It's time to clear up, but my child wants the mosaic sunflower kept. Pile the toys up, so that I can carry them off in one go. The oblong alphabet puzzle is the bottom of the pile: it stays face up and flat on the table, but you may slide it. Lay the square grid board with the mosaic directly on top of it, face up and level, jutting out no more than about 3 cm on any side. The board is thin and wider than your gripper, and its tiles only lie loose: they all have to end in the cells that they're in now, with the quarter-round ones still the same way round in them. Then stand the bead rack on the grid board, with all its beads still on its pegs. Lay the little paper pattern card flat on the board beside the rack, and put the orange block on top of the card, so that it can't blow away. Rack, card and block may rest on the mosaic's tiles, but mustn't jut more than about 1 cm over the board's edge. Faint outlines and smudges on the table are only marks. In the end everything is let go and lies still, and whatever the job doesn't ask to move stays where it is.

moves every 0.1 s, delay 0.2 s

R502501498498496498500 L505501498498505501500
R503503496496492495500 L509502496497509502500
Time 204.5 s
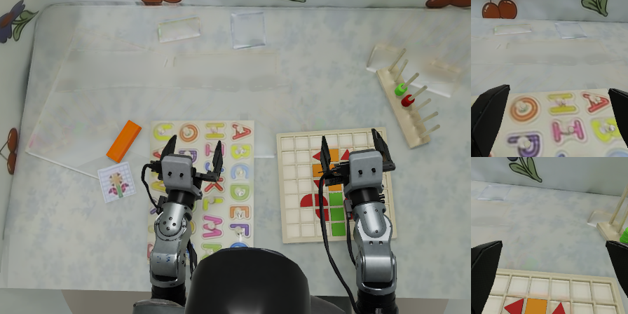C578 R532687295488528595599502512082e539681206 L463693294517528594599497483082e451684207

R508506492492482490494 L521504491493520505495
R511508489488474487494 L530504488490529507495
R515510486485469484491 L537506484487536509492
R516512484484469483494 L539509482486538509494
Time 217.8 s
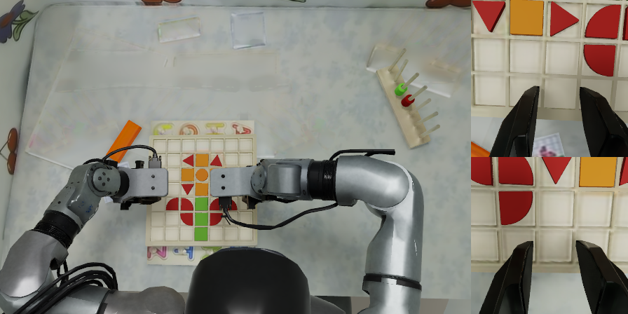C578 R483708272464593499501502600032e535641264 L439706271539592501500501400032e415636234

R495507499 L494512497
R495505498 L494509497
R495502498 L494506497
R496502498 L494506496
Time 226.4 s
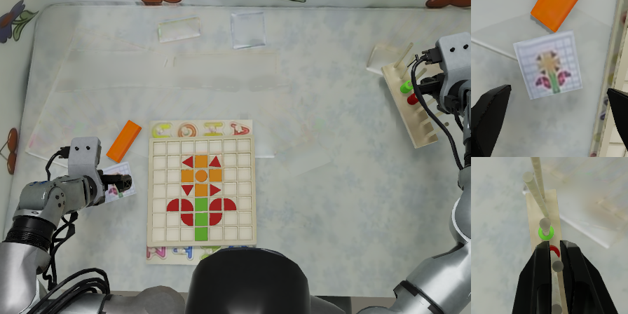C578 R566684316484585550598508518007e560631253 L417700275501597525600498503080e415630230

hold
hold
hold
R492499499501497500494
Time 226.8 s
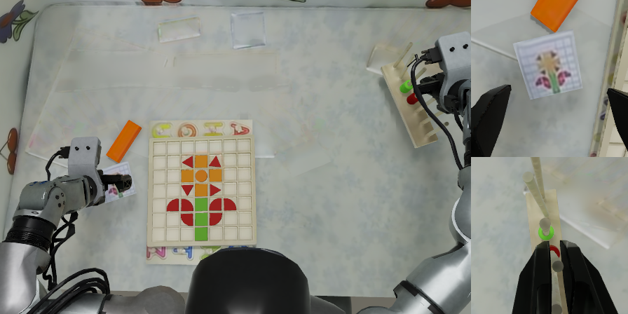C578 R566684316484585550598508518007e560631253 L417700275501597525600498503080e415630230

R484499497501495500494
R469500494500490501494
R460501491499488502494
R458502490499487501494
R456500490500487501494
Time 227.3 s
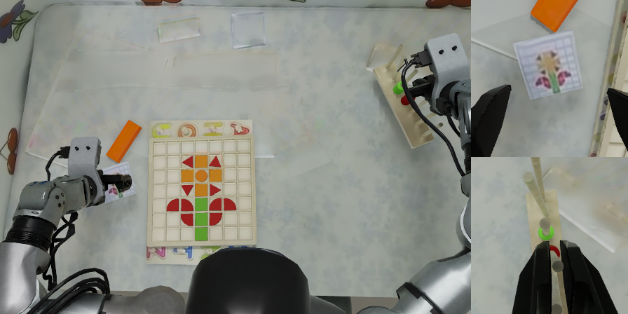C578 R560683315482585550597506525007e562630252 L417700275501597525600498503080e415630230

R455499490500486502494
R454499490500486502494
R468499493500490502494
R467499493500490502494
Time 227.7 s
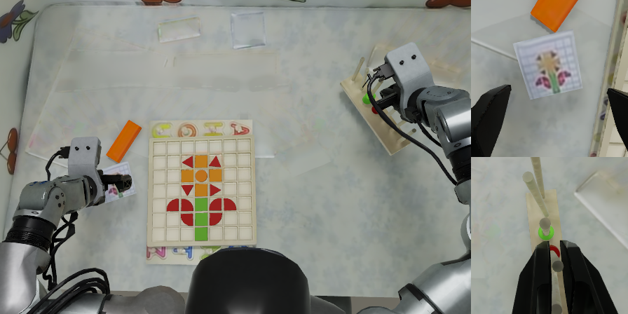C578 R546684312474585546591506541007e563629251 L417700275501597525600498503080e415630230

R463498492500489502494
R455498491500487502494
R467498493500490502494
R467499493500490501494
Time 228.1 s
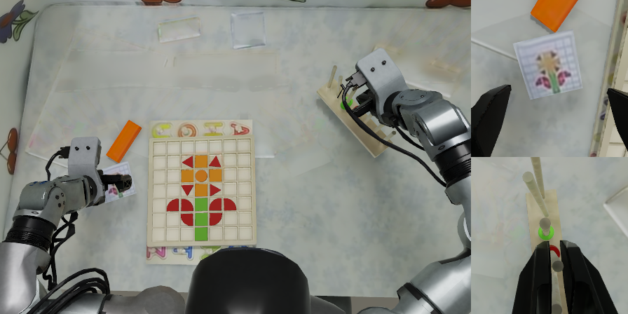C578 R535684310468585542585506552007e561629252 L417700275501597525600498503080e415630230

R464498492500489501494
R456498490500487501494
R469498492499491502494
R469498492500490502494
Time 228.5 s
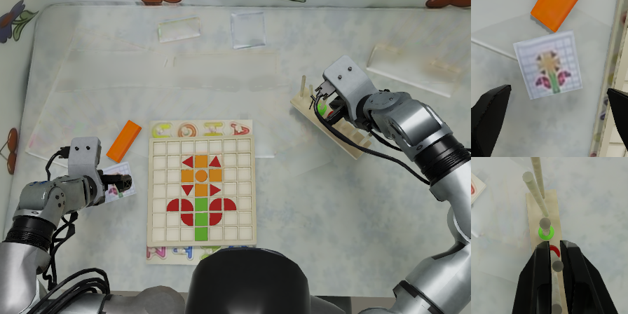C578 R523684308463585537577506563007e559629254 L417700275501597525600498503080e415630230

R465498491500489502494
R456498490500486501494
R469498493500491501494
R471498493500491501494
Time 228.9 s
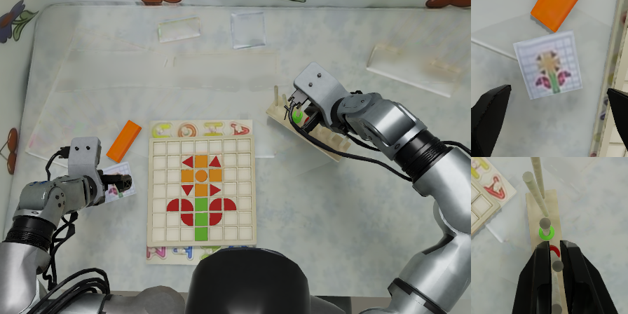C578 R512684305458585532569507572007e555629257 L417700275501597525600498503080e415630230

R468499492500490501494
R457498489500486501494
R472498494500491501494
R474499495500492500494
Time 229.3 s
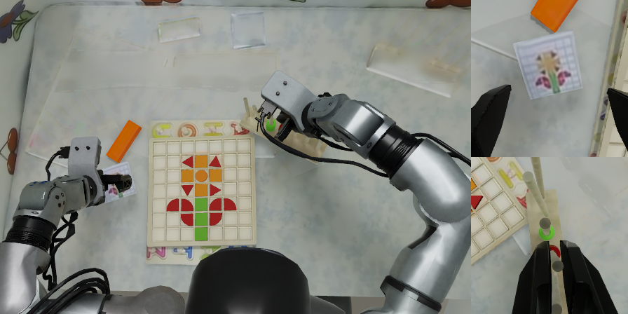C578 R499684302453585525558508581007e548629261 L417700275501597525600498503080e415630230

R468499494500490500494
R459499491500487501494
R474499496501492501494
R474499496501492501494
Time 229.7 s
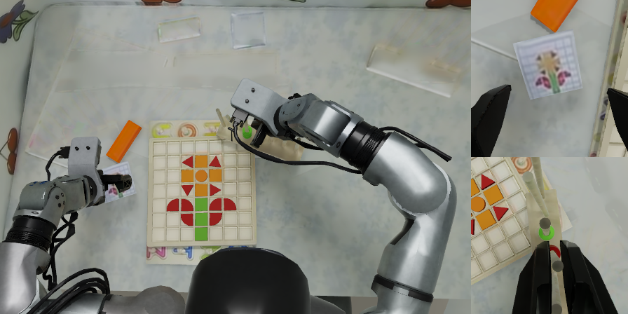C578 R488684299450585518547508588007e541629263 L417700275501597525600498503080e415630230

R468499493500489500494
R460498491500486500494
R475498497501492500494
R476499498501493500494
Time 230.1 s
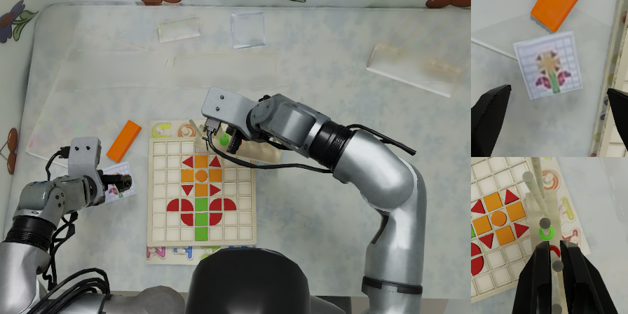C578 R476684297448585511534509594007e531630265 L417700275501597525600498503080e415630230

R473500495500491500494
R469500493500489501494
R478499499501493501494
R488500502501496500494
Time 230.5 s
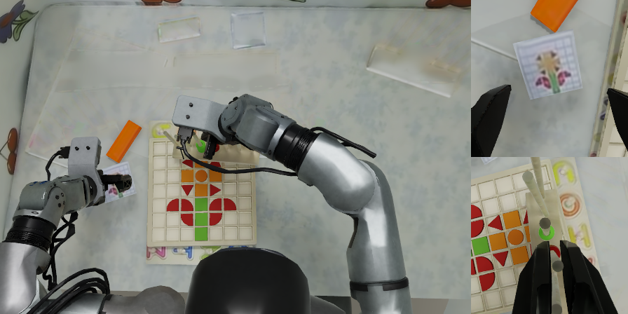C578 R465684294447584504522509597007e521630264 L417700275501597525600498503080e415630230

R491504501
R493507501500498500494
R492508499
R495509500500498500494
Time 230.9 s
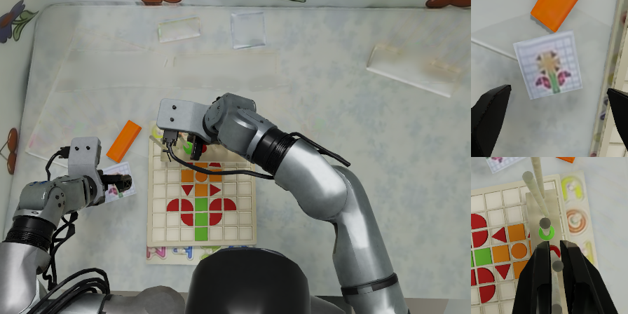C578 R459684293446584502516508598007e514631262 L417700275501597525600498503080e415630230

R497508501
R499509501
R501510501
R502511500
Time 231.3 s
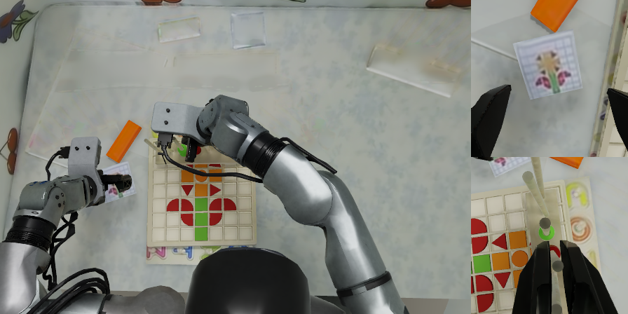C578 R457686293445584501514508599007e511634261 L417700275501597525600498503080e415630230

R501509499
R501506499
R501506498
R501506498
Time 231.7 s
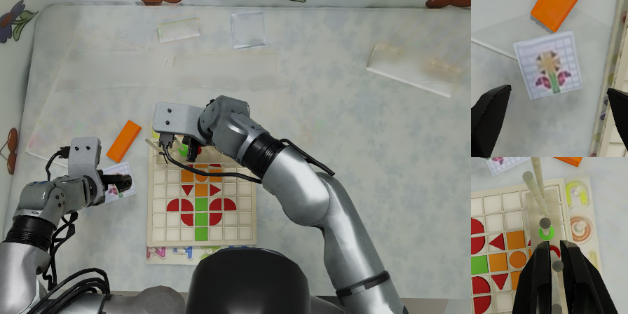C578 R457688293445584500514509599007e510635261 L417700275501597525600498503080e415630230

R501506498
R501506499
R501506498
R502506499
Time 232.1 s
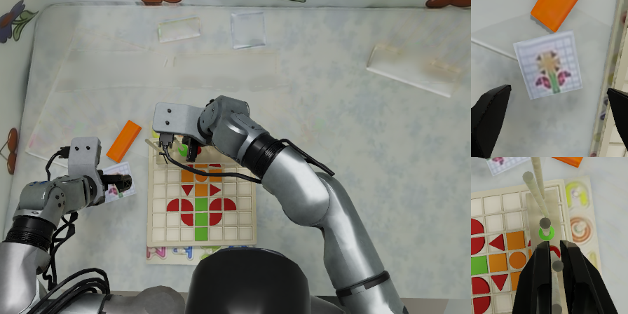C578 R457688293445583500514509599007e510635261 L417700275501597525600498503080e415630230

R501506498
R501506498
R502506498 Le499505498
R502505498 Le496517494
R501506498 L501498504e495531491
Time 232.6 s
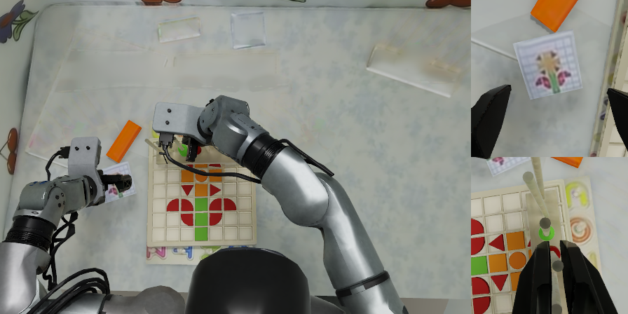C578 R457688294445583500514509599007e510635261 L417700274501597525600498503080e415631230

R502506499 L503489517507500500500e495542491
R502505499 L497477527512499501500e498543493
R502506498 L490482514507499504500e503539498
R502506498 L490491502502499504500e504527501
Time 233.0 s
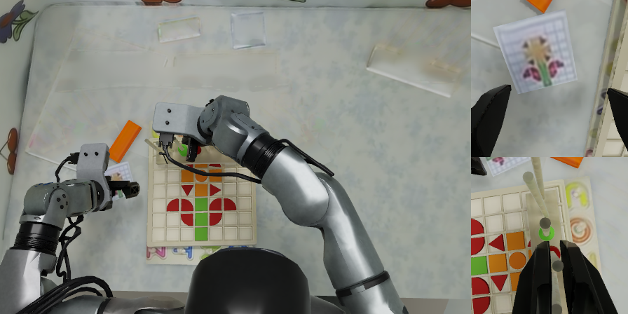C578 R457688294445583500513508599007e510635261 L420703273505598521600495502080e414641228

R502505498 L490496497500499503500
R502505499 L491499495499498502500
R502505499 L495501495
R502505498 L499501497
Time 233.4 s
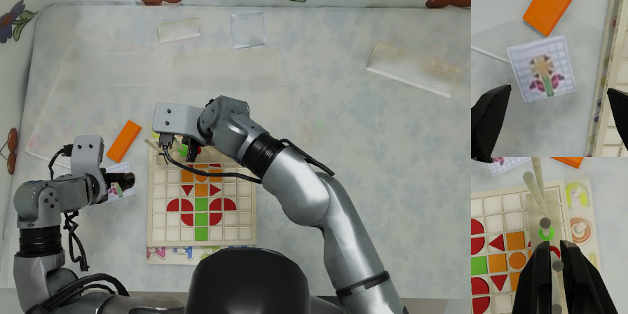C578 R457688293445583500513508599007e510635261 L419700275502597526600497502080e415650228

R502505498
R502505498
R502505499
R502505498
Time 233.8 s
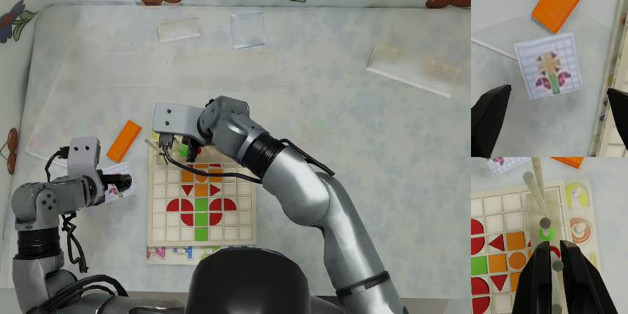C578 R457688293445583500513508599007e510635261 L417700275501597526600498504080e415650228

R502505498
R502505498
R502505499
R502504499499500498523 L500501501501498501500
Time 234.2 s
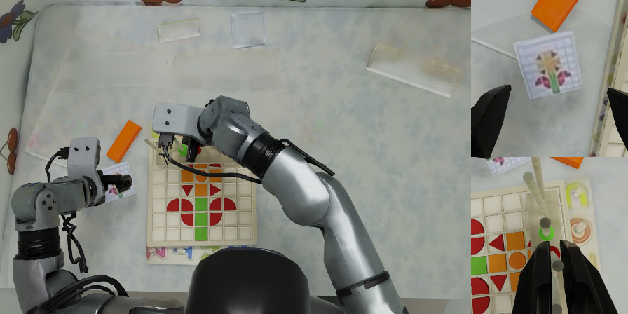C578 R457688293445583501513508599007e510635261 L417700275501597525600498504080e415650228

R502503499499500498523 L500502501503495501500
R505496498499500499517 L499505502508486502500
R508488500 L498506503513478504500e503517476
R513476498 L498508505512481503500e505519481
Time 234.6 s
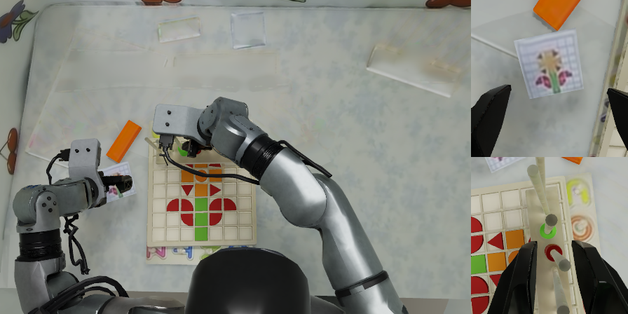C578 R457689293446584500514508599027e510635261 L417701274498596526600499508080e415652226

R515466495 L498508508509487503500
R526470491498498501506 L497508507505494502500
R535478488498498501506 L494509503502497503500
R545487487498498502512 L496506501
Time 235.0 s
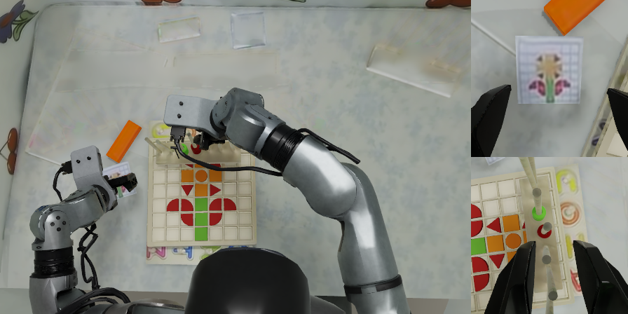C578 R465682295447585503515506599030e519629263 L418705275492593536596498527080e417658220

R547493485498497502509 L497504500e504509502
R542496486499497502510 L498502500e504509502
R533497486500496502506 L497501499
R522497490500497501506 L495500498
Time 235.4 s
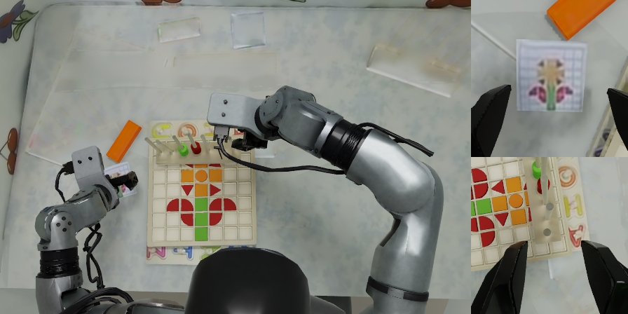C578 R483678293447585502517508598042e537624263 L418707276491592538596498528080e418660220

R513497493500497501500 L496500499
R504496496500497502500 L497500499
R500496498
R497496499
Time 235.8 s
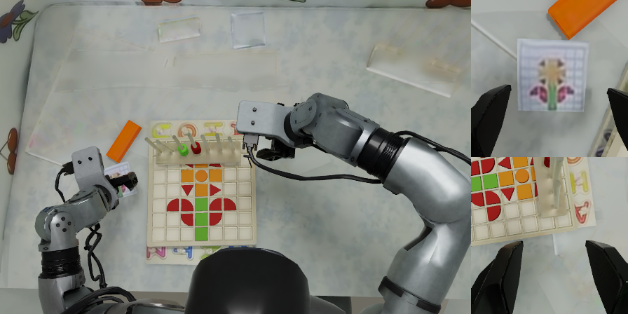C578 R492678290447585501515509598049e547623261 L417707275490592537596499528080e418661220

R497495500
R497495501
R497495501
R497496501
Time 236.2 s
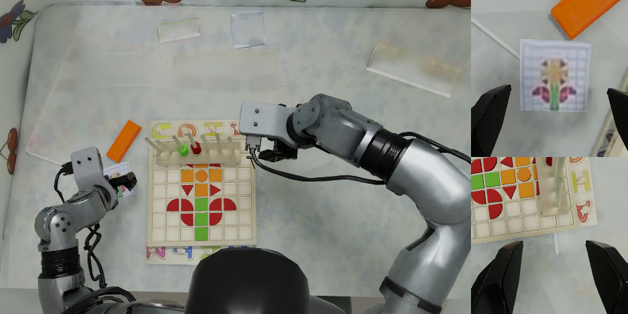C578 R493678289447585500514509599049e548623260 L417707275489592537596500529080e418661220

R497496501
R498497501
hold
hold
